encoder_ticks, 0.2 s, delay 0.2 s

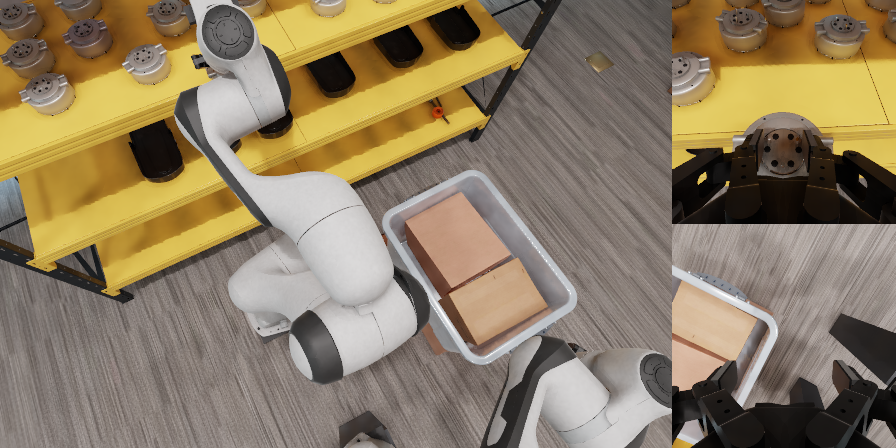R joints 17 -26 -9 -146 -4 120 26, 397 -198 280, 0 1 -100, -87 -50 -1, 85. L joints 102 -56 -17 -144 -19 131 -37, 74 664 529, 3 66 -75, 100 -6 -1, 34. Camera 4 -4 1167, 16 33 -93, 90 -44 0
2241,1752,1948,389,2000,3417,2346,85,3213,1415,1856,408,1837,3542,1623,34

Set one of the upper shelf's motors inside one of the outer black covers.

2241,1752,1948,389,2000,3417,2346,85,3139,1362,1863,365,1811,3523,1657,0
